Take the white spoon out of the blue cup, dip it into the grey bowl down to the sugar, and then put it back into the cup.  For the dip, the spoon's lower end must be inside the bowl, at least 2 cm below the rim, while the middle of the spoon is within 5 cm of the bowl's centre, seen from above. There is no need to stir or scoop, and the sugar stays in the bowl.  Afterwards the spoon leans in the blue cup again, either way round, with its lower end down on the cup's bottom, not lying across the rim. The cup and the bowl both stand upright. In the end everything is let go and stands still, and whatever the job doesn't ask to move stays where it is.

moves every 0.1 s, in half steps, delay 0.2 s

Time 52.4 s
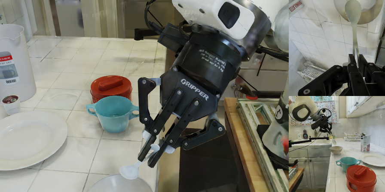C533 R501568313446573457584546473011e613469398

R491500479
R490500483
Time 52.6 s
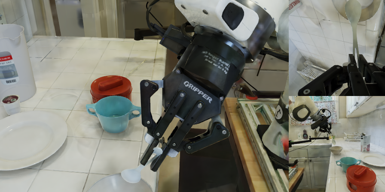C533 R502568311447573457585546472011e612469398

R488500487
R488500489
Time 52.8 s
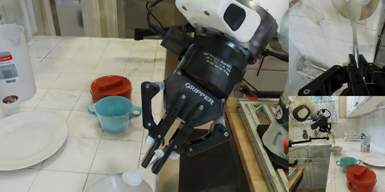C533 R502568311447573457585545472011e612469397

R488498489
R488498489
R490500489
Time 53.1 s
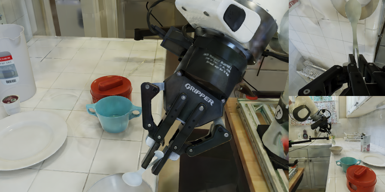C533 R502568311447573457585545472011e612469397

R493502493
R497504496
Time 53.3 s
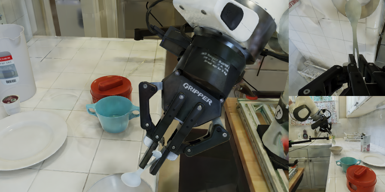C533 R501567310447573457585544470011e611469397

hold
hold
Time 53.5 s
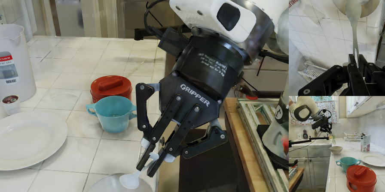C533 R500568309447573457585544470011e610469396

hold
R502498502
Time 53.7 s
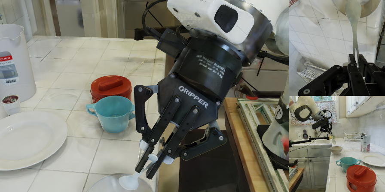C533 R500568309448574457585543471011e610469396

R502498502
R502496502
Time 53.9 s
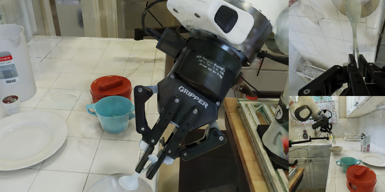C533 R500568309448574457585544471011e610469396

R502496502
R502496502
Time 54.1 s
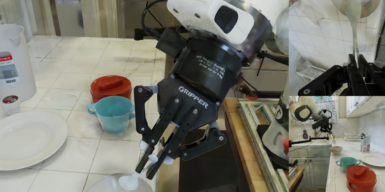C533 R500568309448574457585544472011e610469396

R502496502
R502498502
R502498502
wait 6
R494528503
R486556502
R477582507
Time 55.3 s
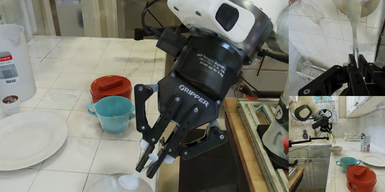C533 R501568309448574457585543472011e610469396

R469600508
R471586506
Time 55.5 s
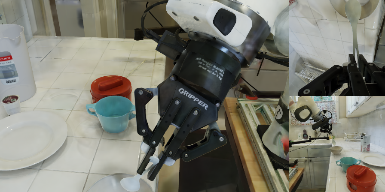C533 R501572310449574456586542471011e605468396

R474570503503500506490
R478550499501502506490
